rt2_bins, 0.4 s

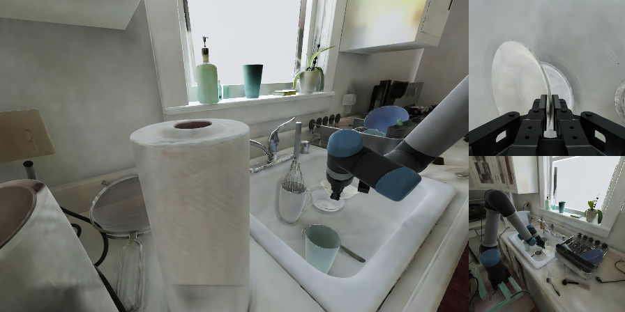R 475 -20 136, 20 -54 -82, -30 76 -57, 6. Camera 210 612 521, 76 -53 -38, -58 -82 -2

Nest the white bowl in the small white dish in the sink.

0 139 128 113 128 128 134 255
